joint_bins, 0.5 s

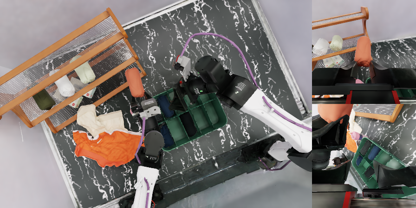R joints 28 108 92 -32 -35 20, 364 5 185, 23 76 -61, 45 -63 -63, 75. L joints -34 91 50 39 -30 6, 438 120 220, 100 -7 -3, -7 -99 -13, 33. Camera 349 85 898, 3 -1 -100, -38 -92 0

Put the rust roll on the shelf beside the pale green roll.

126 153 133 165 85 79 207 145 152 164 107 118 107 83
